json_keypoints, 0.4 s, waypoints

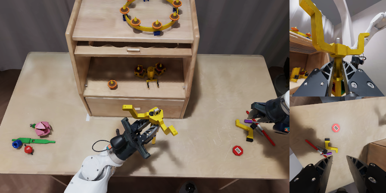R 440 -441 129, 16 17 -97, 20 96 20, 38. L 390 -84 231, 43 -75 50, -87 -50 0, 18. Camera 94 -45 861, 52 -1 -85, -1 -100 0
{"right": {"points": [420.5, -461.4, 246.0, 434.1, -469.1, 123.5, 445.6, -413.4, 135.0]}, "left": {"points": [338.4, 5.6, 171.1, 373.8, -93.9, 231.2, 406.7, -75.0, 231.0]}}

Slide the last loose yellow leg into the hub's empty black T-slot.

{"right": {"points": [401.2, -476.8, 192.3, 413.9, -505.6, 72.7, 427.5, -447.9, 75.0]}, "left": {"points": [338.4, 5.6, 171.1, 381.6, -89.4, 231.1, 398.9, -79.5, 231.0]}}
